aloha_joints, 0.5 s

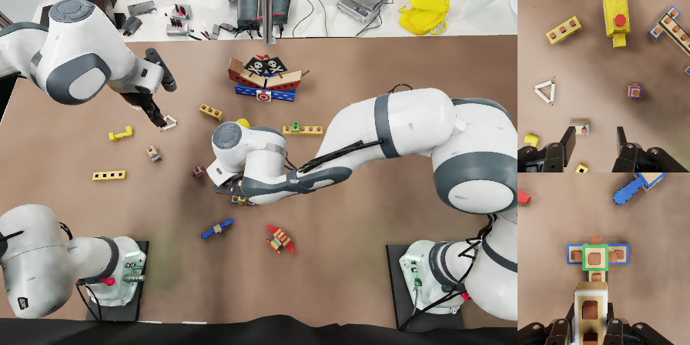R joints 39 41 33 -96 -28 128 -89, 266 88 91, 0 -2 -100, 15 99 -2, 32. L joints -62 -21 33 -137 14 119 19, 401 333 293, 0 0 -100, -83 -55 0, 49. Camera 10 0 946, 31 4 -95, 1 -100 -4
[-1.085, -0.367, 0.580, -2.394, 0.238, 2.078, 0.332, 0.55, 0.678, 0.721, 0.582, -1.672, -0.491, 2.230, -1.562, 0.36]

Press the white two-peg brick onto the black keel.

[-1.085, -0.367, 0.580, -2.394, 0.238, 2.078, 0.332, 0.55, 0.691, 0.736, 0.571, -1.679, -0.502, 2.256, -1.546, 0.00]
